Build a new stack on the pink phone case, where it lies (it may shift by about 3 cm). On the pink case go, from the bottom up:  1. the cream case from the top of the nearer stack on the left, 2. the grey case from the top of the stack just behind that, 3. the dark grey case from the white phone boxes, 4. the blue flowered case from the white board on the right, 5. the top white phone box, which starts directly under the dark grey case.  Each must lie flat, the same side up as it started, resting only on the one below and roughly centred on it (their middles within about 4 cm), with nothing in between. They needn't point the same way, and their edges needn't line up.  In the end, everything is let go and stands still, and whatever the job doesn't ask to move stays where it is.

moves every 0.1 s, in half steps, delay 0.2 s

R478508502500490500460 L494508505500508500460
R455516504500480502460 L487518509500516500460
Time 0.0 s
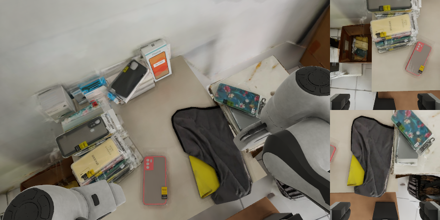C567 R570665305502600496590499544078e620577204 L456661254500600501590500544078e507577149

R429526508500468502460 L479528514502526500474
R409536511500460504481 L472540518500532498500
R415538513498464502500 L474542518500528498512
R411542515496462502500 L474546520498530500500
R406544518494460502500 L474546522498532500500
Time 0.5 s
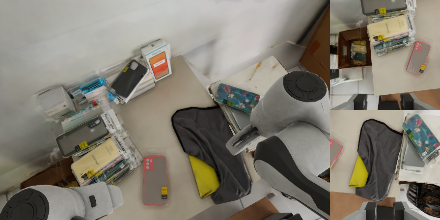C567 R561667305501600500581499558021e619575209 L453664256500600504595498532038e505576152

R414540517494464504500 L478540520498530500500
R408540517494462504500 L476540522498532500500
R404542516494458504500 L472540524500534500500
R415538513496464502500 L474536522500530502500
R411542513496462502500 L472538524498532502500
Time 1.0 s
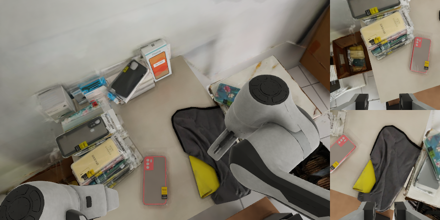C567 R547672307500600500566500576021e614572220 L450670259502600505599498515035e500573158

R405544512496460502500 L470540526498534502500
R415540511496464504500 L474536526498530500500
R409542513496462504500 L470538528498530500500
R405544512496460504500 L470540528498532500500
R415542511496464504500 L472536526498530500500
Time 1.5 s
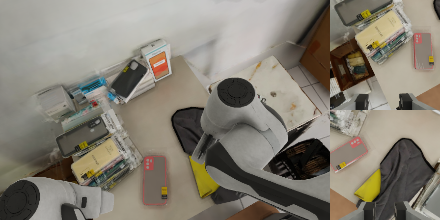C567 R533677308499600501547500588021e606570231 L445676262502600505600498497035e495572166

R409544511496462504500 L472540528500532500500
R405546510496460504500 L470542530500532500500
R415542509496464502500 L474538528500528500500
R409544509496462502500 L474540528500530500500
R405546510496460504500 L473542532500532498500
